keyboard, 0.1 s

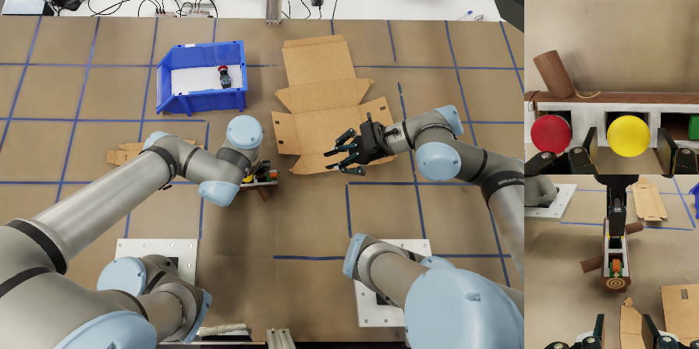R 203 785 300, -76 64 -7, -9 0 100, 36. L -40 869 278, -3 100 -1, 100 3 9, 56. Camera 959, 1 95 31, 100 -1 0

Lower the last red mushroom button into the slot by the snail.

R> x1 L> a1 r21 w5 k1 l1
